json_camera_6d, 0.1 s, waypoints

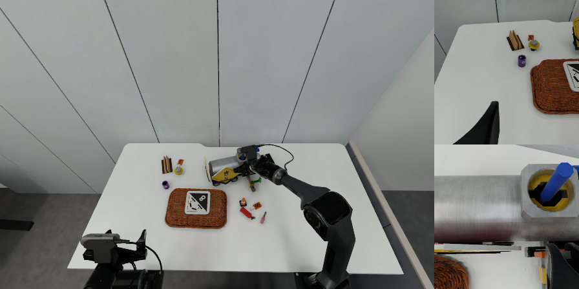R 142 101 932, -12 9 99, 97 -20 13, 9. L -278 276 612, -2 -34 94, 100 1 3, 100. Camera 955, -2 -63 -77
{"right": {"position": [0.142, 0.101, 0.932], "rotation": [-0.214, -0.975, 0.061, 0.970, -0.205, 0.132], "gripper": 0.009}, "left": {"position": [-0.278, 0.276, 0.612], "rotation": [0.019, -0.942, -0.336, 1.000, 0.011, 0.026], "gripper": 0.100}}

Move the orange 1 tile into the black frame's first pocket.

{"right": {"position": [0.141, 0.107, 0.936], "rotation": [-0.213, -0.975, 0.061, 0.970, -0.204, 0.136], "gripper": 0.000}, "left": {"position": [-0.278, 0.276, 0.612], "rotation": [0.018, -0.942, -0.336, 1.000, 0.011, 0.024], "gripper": 0.100}}
